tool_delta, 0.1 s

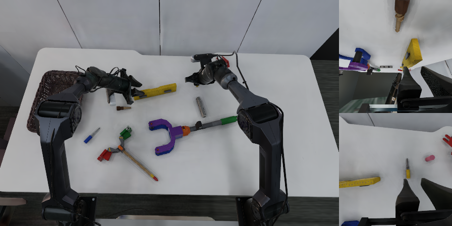R 160 837 540, -10 92 37, 98 4 17, 38. L -108 831 485, 69 70 18, -26 0 97, 37. Camera 903, 2 91 41, 100 -3 0

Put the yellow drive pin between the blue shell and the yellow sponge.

R507497501500503500499 L500500500500500500499
